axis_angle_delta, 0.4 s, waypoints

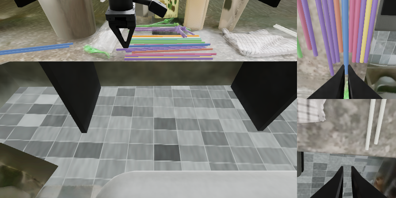R 436 -470 53, 5 -21 -98, 21 -95 21, 11. L 471 124 35, 0 0 -100, -100 -5 0, 4. Base. Camera 63 59 225, 70 0 -72, 0 -100 0

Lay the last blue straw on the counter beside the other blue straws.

right position: 1.2 3.3 0.3; rotation: 0.18 0.06 0.98 10.6; gripper: 1.2
left position: -0.2 2.9 1.1; rotation: -0.29 -0.24 0.93 1.2; gripper: 0.3
base: 0.0 0.0 0.0
